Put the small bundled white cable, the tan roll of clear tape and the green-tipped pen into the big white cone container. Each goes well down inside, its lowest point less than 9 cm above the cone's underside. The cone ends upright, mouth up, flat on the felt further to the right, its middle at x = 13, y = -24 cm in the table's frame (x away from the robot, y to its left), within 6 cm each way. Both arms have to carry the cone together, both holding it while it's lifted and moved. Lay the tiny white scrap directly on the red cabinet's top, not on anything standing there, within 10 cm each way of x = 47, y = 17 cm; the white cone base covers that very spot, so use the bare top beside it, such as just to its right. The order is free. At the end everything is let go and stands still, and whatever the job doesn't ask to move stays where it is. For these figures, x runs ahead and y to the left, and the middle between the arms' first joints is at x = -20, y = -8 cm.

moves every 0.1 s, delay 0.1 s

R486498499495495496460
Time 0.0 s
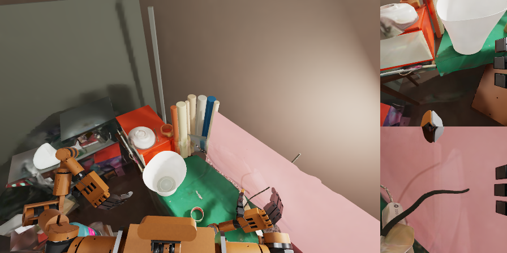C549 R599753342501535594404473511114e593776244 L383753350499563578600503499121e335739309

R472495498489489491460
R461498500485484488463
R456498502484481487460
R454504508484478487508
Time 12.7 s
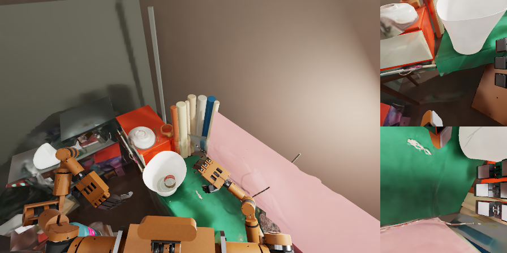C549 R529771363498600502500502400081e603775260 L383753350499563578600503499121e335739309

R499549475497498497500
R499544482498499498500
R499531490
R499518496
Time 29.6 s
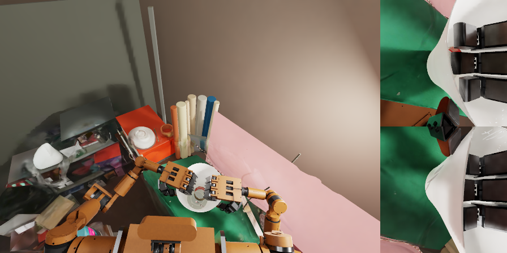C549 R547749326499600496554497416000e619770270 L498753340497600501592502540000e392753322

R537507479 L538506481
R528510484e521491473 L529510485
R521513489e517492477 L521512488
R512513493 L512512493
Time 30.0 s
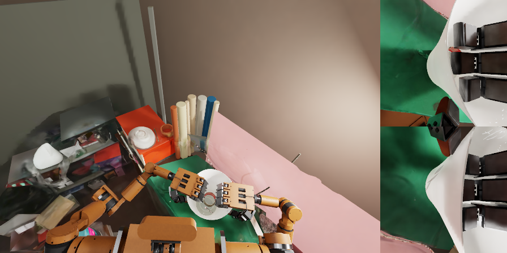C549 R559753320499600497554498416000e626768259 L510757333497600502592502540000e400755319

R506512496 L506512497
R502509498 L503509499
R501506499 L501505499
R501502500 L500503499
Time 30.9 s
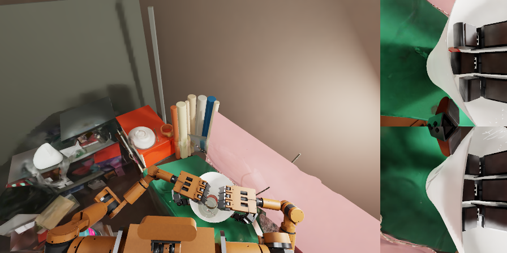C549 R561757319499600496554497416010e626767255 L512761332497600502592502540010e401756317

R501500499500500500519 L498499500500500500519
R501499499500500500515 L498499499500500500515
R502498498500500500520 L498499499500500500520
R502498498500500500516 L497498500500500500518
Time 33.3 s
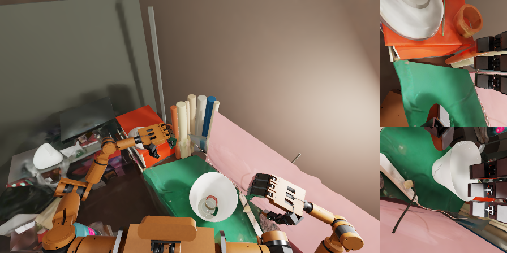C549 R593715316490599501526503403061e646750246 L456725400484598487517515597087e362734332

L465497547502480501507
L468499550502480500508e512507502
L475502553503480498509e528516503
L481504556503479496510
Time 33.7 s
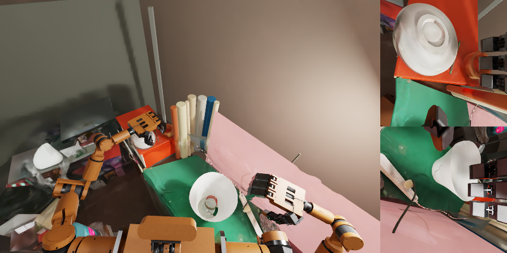C549 R594715316490599501526503403061e646750246 L443723423489598487486512598100e365735332

L488507556504478495511
L491509556505477494510e559522501
L490513555504476494506e574522498
Re502496495 L495515550502477493505
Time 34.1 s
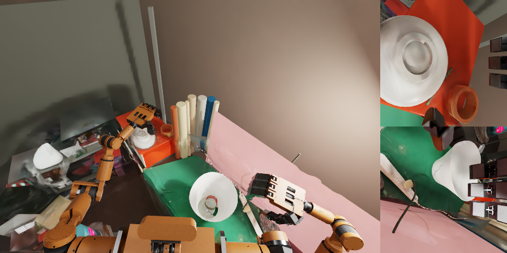C549 R594715316490599501526503403061e646750246 L438727447502599490454510588115e385741333

Re503496495 L493518538501482496500
L497519525500487497500e553499495
L499514513500493498500e540500494
L500510504
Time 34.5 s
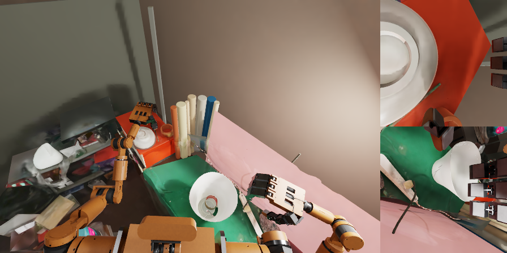C549 R593715316490599500526503403061e647749245 L437735459509599492438512578115e405743331

L502506501
Le506500499
Le507499499
hold
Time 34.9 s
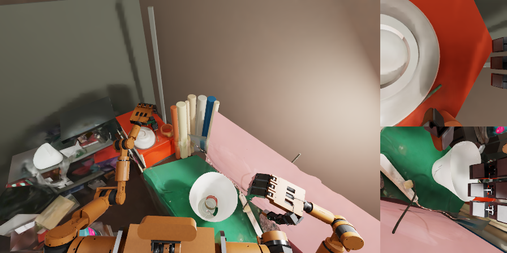C549 R593715316490599501526503403061e647749245 L436736460509599492438512577115e408743330

hold
hold
hold
hold
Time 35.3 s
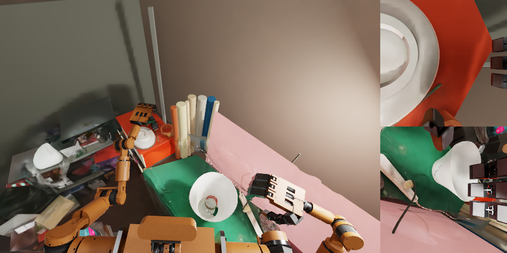C549 R593715316490599501526503403061e647749245 L436736460509599492438512577115e407743330

L499508504500501500500
L497517509500503500500
L497520509500503500500
L498520507e494502500
L498517503e502503498
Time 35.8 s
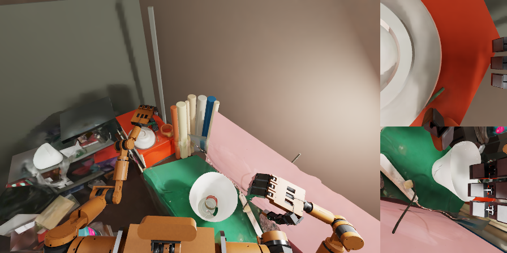C549 R593715316490599501526503403061e647749245 L435745463507599491440512579115e403744331

L501511500
L501506500
hold
hold
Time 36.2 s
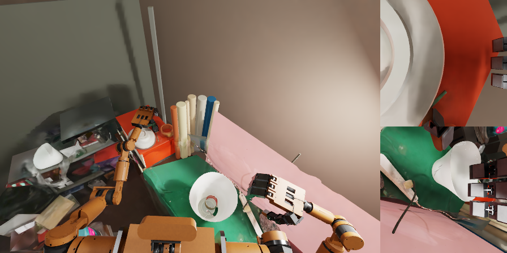C549 R593715316490599501526503403061e647749245 L436747463510599491441513579115e403744330

hold
L500500500
L500501500
L500503500
L500503500
L499502500
L499503500
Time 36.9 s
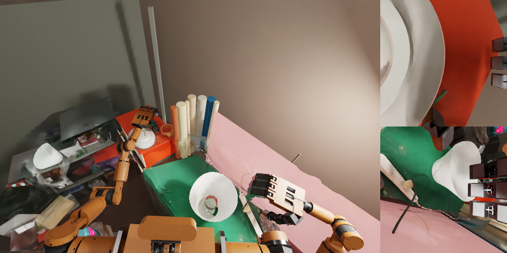C549 R593715316490599501526503403061e647749245 L437747463510599492441513580115e402744330

L500503500
L500500500
L500500500
hold
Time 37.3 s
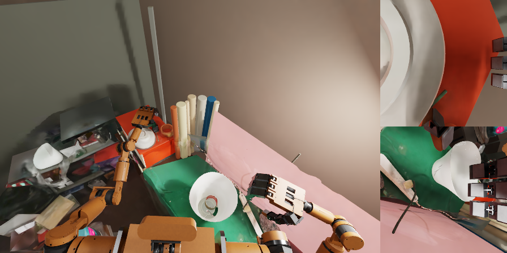C549 R593715316490599501526503403061e647749245 L436747463510599492441513580115e402745330

L500500500
L500499499
L500498499
hold
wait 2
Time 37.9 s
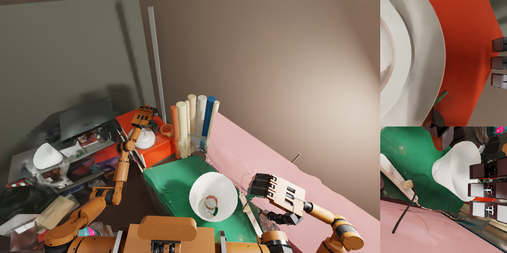C549 R593715316490599501526503403061e647749245 L436747463510599492441512579115e403745329

L500502500
L499503501500501499500
L502502495
L506500489500499499500e520508490
L507501486e528509487
L509501484499499499500
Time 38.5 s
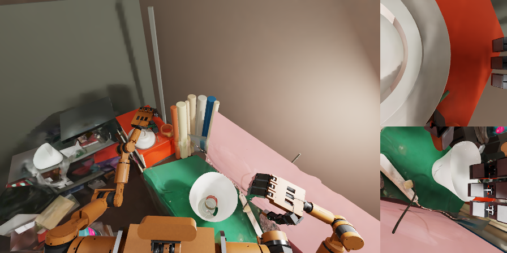C549 R593715316490599501526503403061e647749245 L437748460511599492440512579115e407747326

L509501484499498500500
L509501484
L509500484e513508486
L508500484500499500500
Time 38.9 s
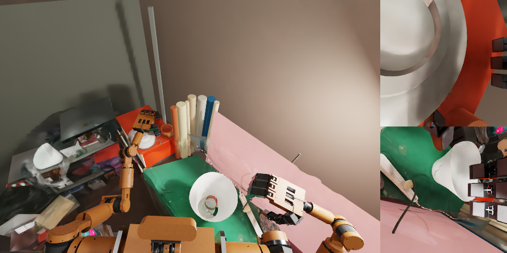C549 R593715316490599501526503403061e647749245 L441748453511599492439513578115e416750320

L508501484500498500500
L508501484
L507501488
L504501492500499500500
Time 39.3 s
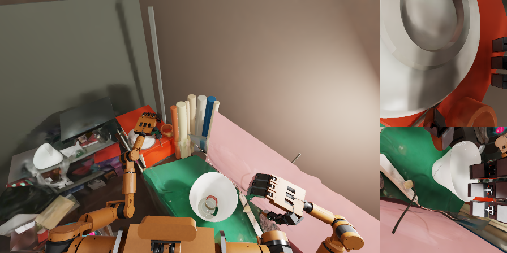C549 R593715316490599501526503403061e647749245 L444748447511599492438513577115e422752315

L502501496
Le496502499
Le494502501
hold
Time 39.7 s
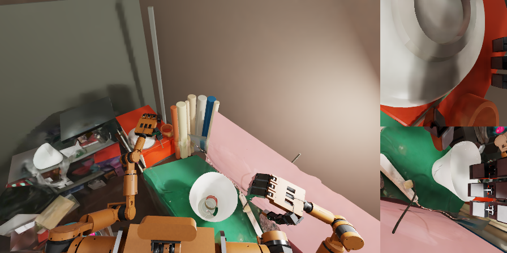C549 R593715316490599501526503403061e647749245 L445748445512599492437514577115e423753314

hold
hold
L502500495
L503500491
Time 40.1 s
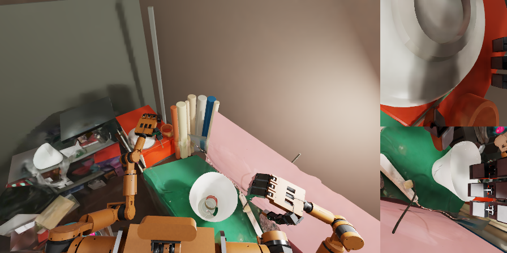C549 R593715316490599501526503403061e647749245 L445748445512599492437513576115e423753313

L503501491
L503501492
L502501496
hold
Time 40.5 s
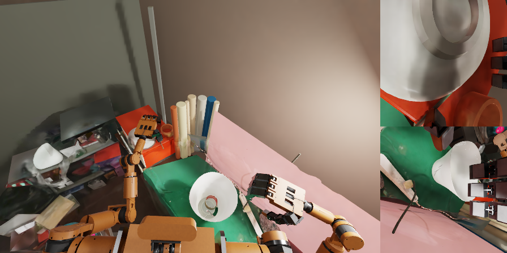C549 R593715316490599501526503403061e647749245 L445748442511599492437513576115e424754311

hold
hold
L500496499
L500492499
L500482499500501500493
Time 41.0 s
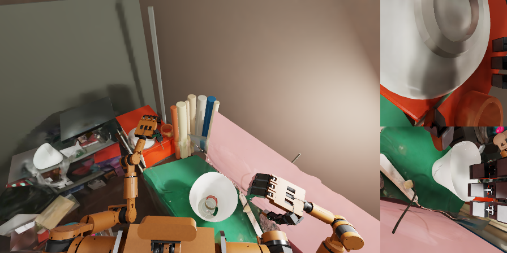C549 R593715316490599501526503403061e647749245 L446748441511599491437514577115e425753312

L501474498499501500493
L502469488496507502487
L502464479493513504485e475489528
L505471466489518507488e466486534
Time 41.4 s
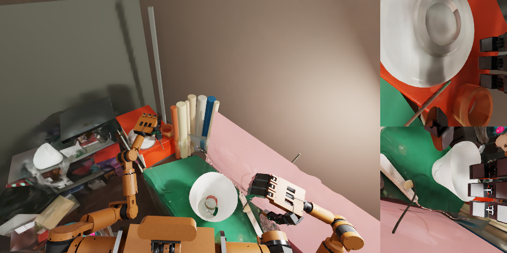C549 R593715316490599501526503403061e647749245 L447736436506598484445517582093e424748318

L503474458488521509485
L509481451486522509489
L514485448486522510487
L519494447486521511491
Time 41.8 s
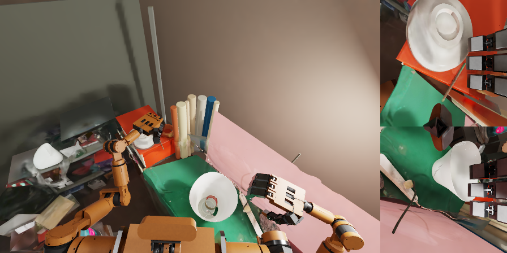C549 R593715316490599501526503403061e647749245 L450727416484593466470528591065e415740330

L525497449487519512488e497476516
L527508453485516513492e501479511
L527518455484515513489
L523529461482512513493
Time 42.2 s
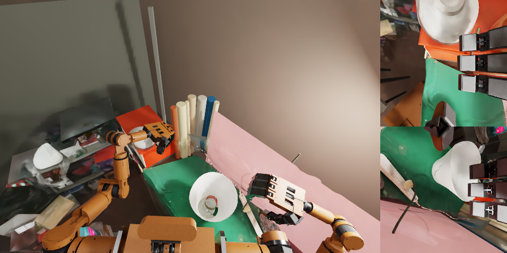C549 R593715316490599501526503403061e647749245 L460731395457578456487543589041e416731335

L520539466480509513492
L514543475483505511479
L509544482485503509477e500502498
L503539493491502506507e492506499
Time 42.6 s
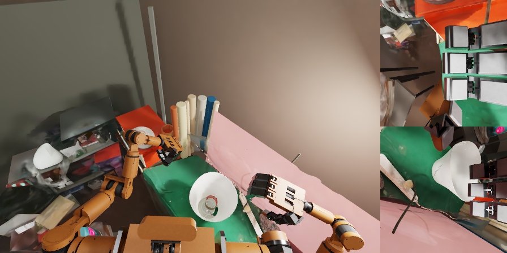C549 R593715316490599501526503403061e647749245 L467749383439556444487563576006e419729334

L497531502497500502500
L491520512
L487510519
L485504522
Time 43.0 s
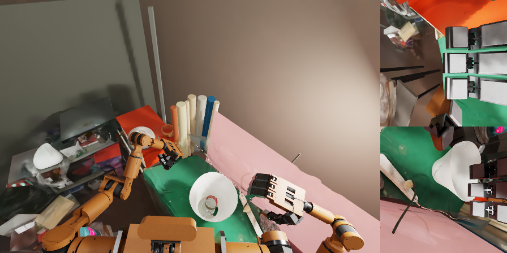C549 R593715316490599501526503403061e647749245 L464759387438552442486566574005e416730335

L484500523
L488499518e487488510
L492499512e488491507
L497498506
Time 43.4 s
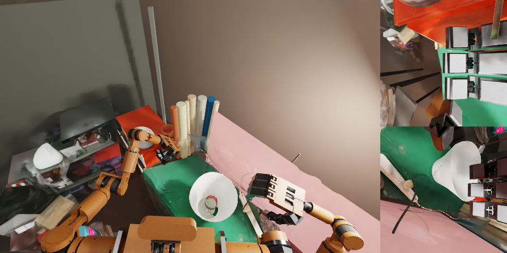C549 R593715316490599501526503403061e647749245 L459759395438553442486565574005e413726338

hold
hold
hold
L498496502
L497491504
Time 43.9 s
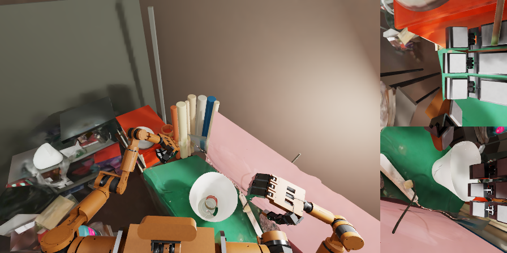C549 R593715316490599501526503403061e647749245 L459758395438553442486565574005e412725339

L499489502
L501489499
L505493492
L508497486
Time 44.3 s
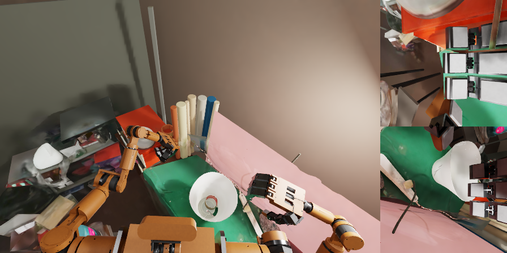C549 R593715316490599501526503403061e647749245 L459754395438553442485565575005e412723339

L509500485
L510501484
L510501484
L510500484
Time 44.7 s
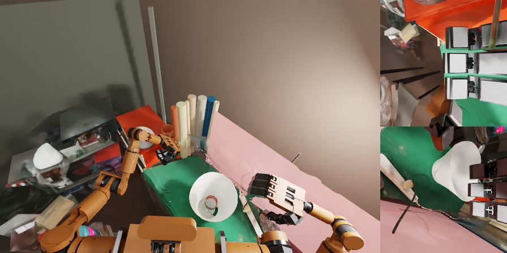C549 R593715316490599501526503403061e647749245 L463754388439553442485565575005e414727337

L510500484
L510501485
L507506490
L503510495
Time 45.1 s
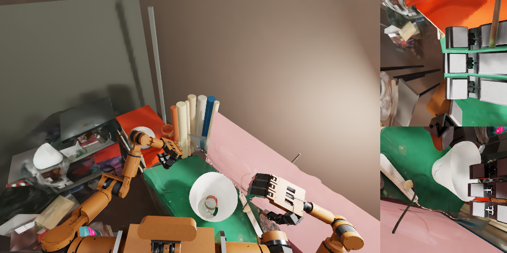C549 R593715316490599501526503403061e647749245 L466754382438553442486565574005e415730335

L500510500
L498510503
L495505508
L492501512
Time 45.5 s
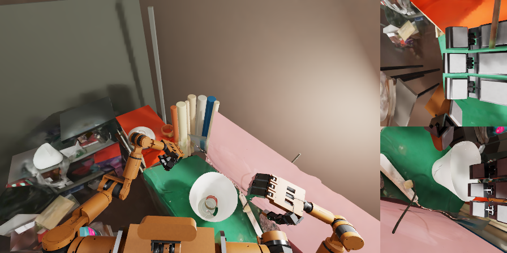C549 R593715316490599501526503403061e647749245 L466758383438552442486566574005e415731335

L491500514
L491500514
L491499514
L491499514
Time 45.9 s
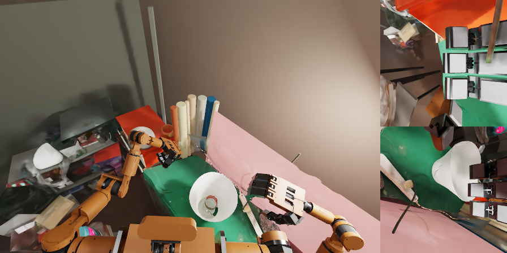C549 R593715316490599501526503403061e647749245 L462758389438552442486565574005e413729337

L492499514
L491499514
L493499512
L494499509
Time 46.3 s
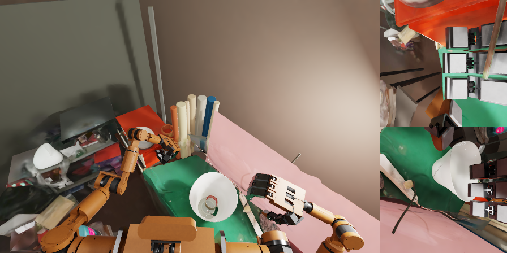C549 R593715316490599501526503403061e647749245 L459758395438552442486565574005e412726339

L497500505
hold
hold
hold
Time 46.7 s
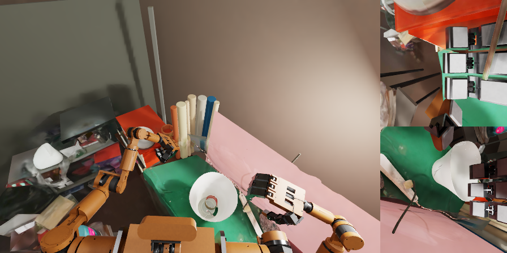C549 R593715316490599501526503403061e647749245 L458758396438553442486565574005e412724339

hold
L500497499501501500500
L499493499
L499490499501502501500
L498489498
L500488493502503501500
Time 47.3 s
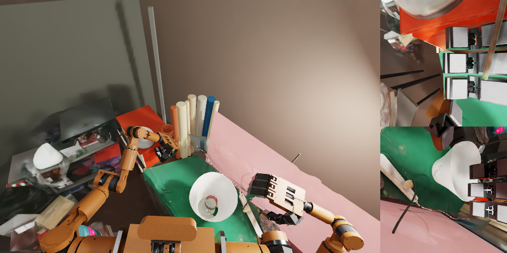C549 R593715316490599501526503403061e647749245 L458755396436553444487564576005e412723340

L501487489502505502500
L505486482502506502500
L509484477503507501500
L515485471503508500500
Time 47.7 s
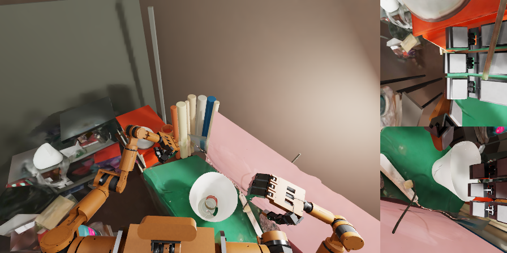C549 R593715316490599501526503403061e647749245 L459748389431554452492560579005e413724339

L519485468502508499500
L523484466502508499500e507503496
L524484465502508499500e508501496
L524484465502508498500
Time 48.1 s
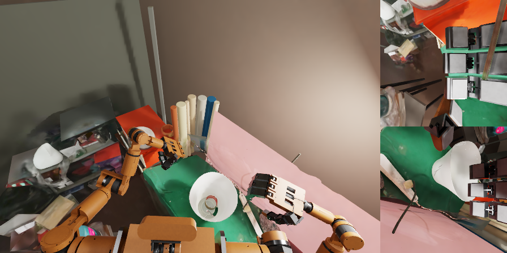C549 R593715316490599501526503403061e647749245 L467742375426556462502558581005e416725337

L524484465502508498500
L525485465502508499500
L526487466501508499500
L529492468500507498500
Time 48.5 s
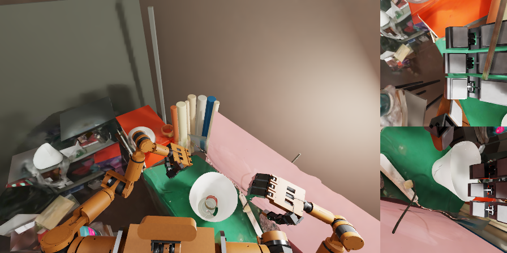C549 R593715316490599501526503403061e647749245 L478735360424559472513556582005e423725334

L532495470500507498500
L534498471500507499500
L536501472500507499500
L537501472499507498500e512494495
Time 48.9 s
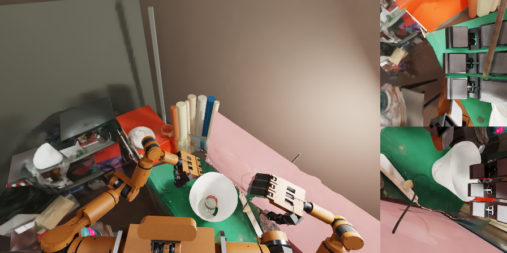C549 R593715316490599501526503403061e647749245 L492734347423560480523555580005e431723330

L537501472499507498500e502488503
L536501473500507499500
L535501473500507499500
L533505476500507498500
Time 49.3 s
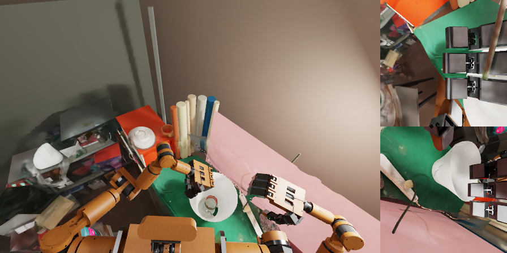C549 R593715316490599501526503403061e647749245 L508735334423562487532556576005e432718331

L530509479499506498500
L524517485498503498500
L518525489498502497500
L514530492497501497500
